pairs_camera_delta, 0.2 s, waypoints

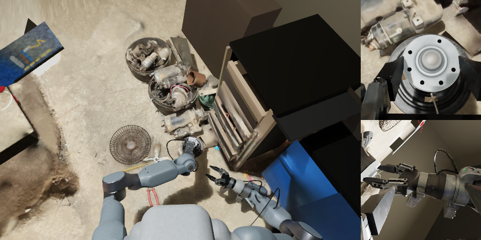R 158 284 1286, -88 -45 18, -36 35 -86, 85. L 75 146 1428, 15 -24 96, 98 18 -11, 63. Camera 1521, -2 -44 -90

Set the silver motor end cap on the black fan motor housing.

R: position x=+0 y=+0 z=+0 rotation rx=+0.0 ry=+0.0 rz=-0.1 grip=+1 | L: position x=+0 y=+2 z=+4 rotation rx=+0.0 ry=-0.1 rz=+0.1 grip=-11
